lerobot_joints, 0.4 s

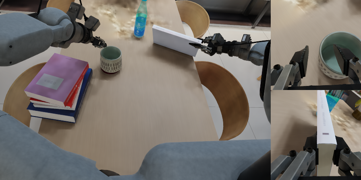R joints -139 -41 71 71 74 34 -25, 687 -186 123, 58 74 -32, 79 -42 45, 19. L joints -59 -35 107 -90 -100 23 11, 650 239 130, 57 -39 -72, -56 -83 0, 40. Camera -25 193 693, 59 -12 -79, -7 -99 10
{"right_j1.pos": -138.6, "right_j2.pos": -40.6, "right_j3.pos": 71.1, "right_j4.pos": 70.5, "right_j5.pos": 74.2, "right_j6.pos": 33.6, "right_j7.pos": -24.7, "right_grip.pos": 19, "left_j1.pos": -59.0, "left_j2.pos": -35.2, "left_j3.pos": 106.7, "left_j4.pos": -90.3, "left_j5.pos": -100.4, "left_j6.pos": 22.7, "left_j7.pos": 10.5, "left_grip.pos": 40}

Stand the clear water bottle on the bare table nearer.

{"right_j1.pos": -135.1, "right_j2.pos": -26.5, "right_j3.pos": 70.3, "right_j4.pos": 91.5, "right_j5.pos": 33.5, "right_j6.pos": 35.2, "right_j7.pos": -1.4, "right_grip.pos": 0, "left_j1.pos": -53.0, "left_j2.pos": -42.6, "left_j3.pos": 101.1, "left_j4.pos": -86.9, "left_j5.pos": -107.4, "left_j6.pos": 16.8, "left_j7.pos": 1.9, "left_grip.pos": 53}
